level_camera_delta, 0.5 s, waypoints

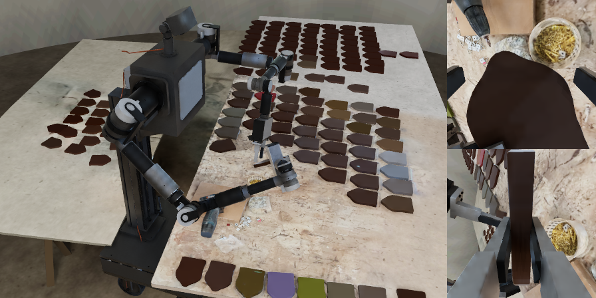R 200 1085 1499, -3 53 85, 30 81 -50, 11. L 144 1096 1542, -12 92 -38, 31 40 86, 82. Camera 1267, 0 56 83, 100 0 0

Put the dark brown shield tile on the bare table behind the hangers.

R543577339500543521489 L497490506500500500500
